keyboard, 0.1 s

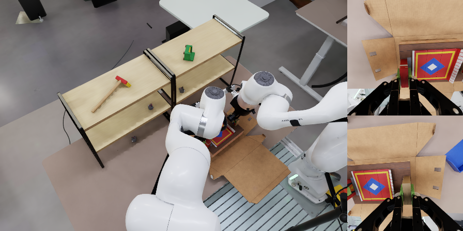R 286 1048 658, -13 98 16, 79 0 61, 19. L 144 1048 544, 0 100 -1, 79 0 61, 20. Camera 1150, 0 84 54, 100 0 0

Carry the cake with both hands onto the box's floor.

R> f5 e1 x19 L> f5 x20
